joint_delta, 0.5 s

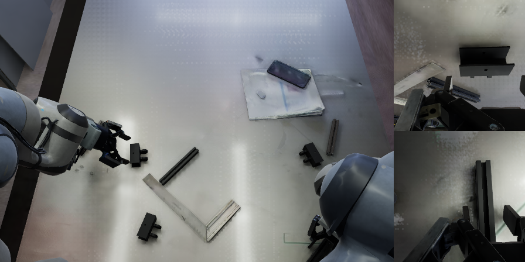R joints -15 7 -19 -157 7 134 -1, 209 -426 19, -38 32 -87, 64 77 1, 49. L joints 23 18 -24 -137 -59 142 135, 488 180 60, 8 -62 -78, 99 13 -1, 88. Camera -59 -81 1105, 52 3 -85, 6 -100 0

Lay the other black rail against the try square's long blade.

R500500500500500500500501 L501515494506463509520499
